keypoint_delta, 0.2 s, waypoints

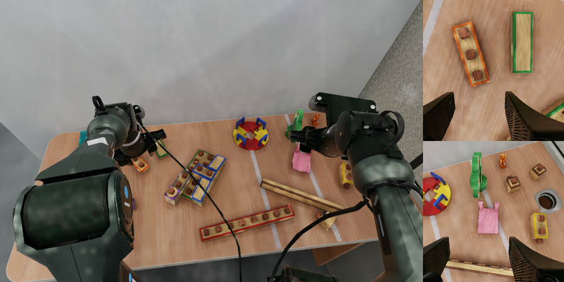R 252 459 330, 13 85 51, 97 0 -24, 59. L -198 566 368, -6 97 23, 87 -6 48, 51. Camera 657, 0 80 60, 100 0 0

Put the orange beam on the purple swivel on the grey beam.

R500500500496500501504500499 L488515529469502507483496472
